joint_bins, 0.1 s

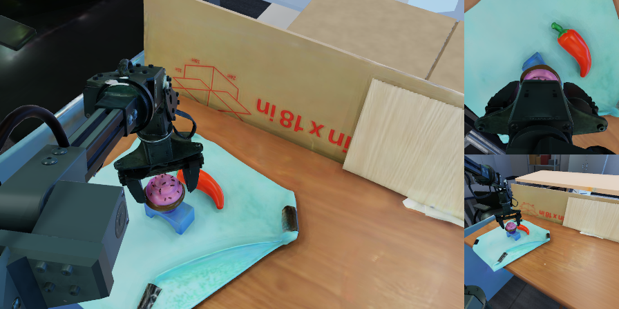R joints 26 6 20 -1 63 -23, 271 126 75, 1 1 -100, 76 -65 0, 50. Camera 3 -141 569, 54 35 -76, 54 -84 0

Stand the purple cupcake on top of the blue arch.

128 124 125 127 134 128 255
